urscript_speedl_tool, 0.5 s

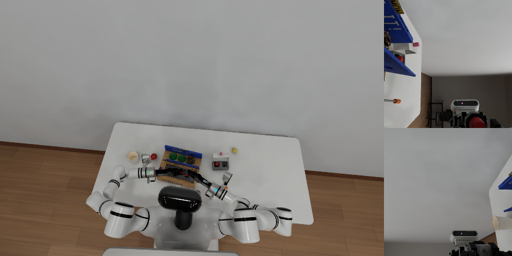R -1 1135 390, -83 0 55, 0 100 0, 22. L -52 1135 394, 100 0 5, 0 -100 -1, 43. Camera 1396, 1 86 51, 100 -1 0

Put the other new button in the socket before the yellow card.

speedl(in_tool([0.000, 0.000, 0.000, 0.00, 0.00, 0.00]), a=5) # right
rq_move(209) # right
speedl(in_tool([0.000, 0.000, 0.019, 0.00, 0.00, 0.00]), a=5) # left
rq_move(77) # left
